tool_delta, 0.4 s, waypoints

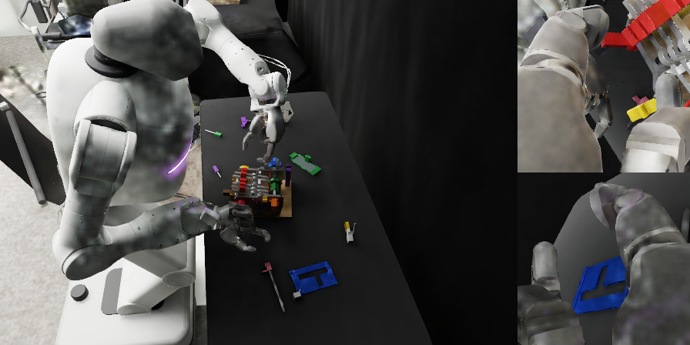R 4 914 588, 60 -23 -77, -79 -1 -61, 36, tips -49 -72 198, -45 -117 199, -24 -78 97, -5 -82 91, 16 -87 80. L -19 867 908, -63 72 -28, 77 55 -33, 48, tips -50 67 199, -48 124 199, -25 77 99, -5 79 94, 14 83 85. Camera 1058, 0 73 69, 100 0 0

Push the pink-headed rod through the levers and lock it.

R464503489482452506503t500500500i500500500l500500500 L500500500500500500502t500500500i500500500
